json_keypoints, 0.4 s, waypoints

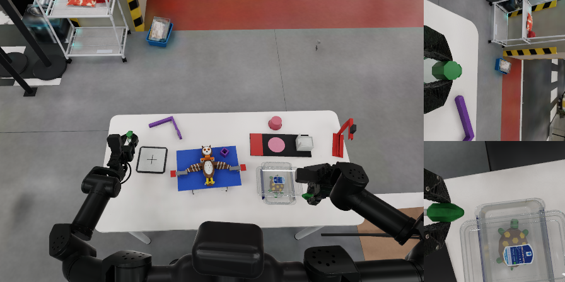R 318 -381 120, -4 9 -99, 98 -17 -6, 27. L 644 401 94, 88 -1 -47, 0 -100 3, 26. Camera 1 41 1280, 45 -2 -89, -3 -100 1
{"right": {"points": [323.6, -392.3, 239.5, 295.5, -377.0, 121.6, 341.3, -384.8, 118.8]}, "left": {"points": [538.0, 403.0, 149.7, 644.2, 378.5, 94.4, 644.1, 424.3, 93.0]}}

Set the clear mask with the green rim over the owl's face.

{"right": {"points": [382.0, -286.4, 259.5, 362.4, -229.4, 155.2, 379.9, -237.2, 149.6]}, "left": {"points": [426.7, 312.6, 174.9, 537.9, 283.5, 138.8, 540.2, 303.1, 135.7]}}
